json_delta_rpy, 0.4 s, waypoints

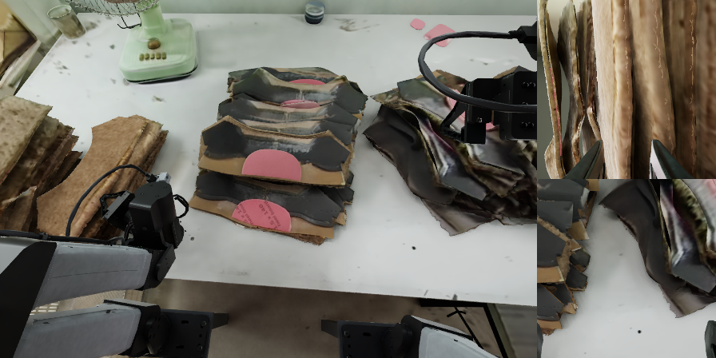R 280 -270 299, 47 1 -88, 1 -100 -1, 98. L 237 363 75, 43 88 -20, -8 -19 -98, 29. Camera 54 0 552, 47 5 -88, 6 -100 -2

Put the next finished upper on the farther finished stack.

{"right": {"position": {"x": 0.1, "y": 0.0, "z": 0.1}}, "left": {"position": {"x": 11.7, "y": 22.9, "z": 0.4}, "rotation": {"roll": -0.2, "pitch": -0.5, "yaw": 0.2}, "grip": 0.31}}
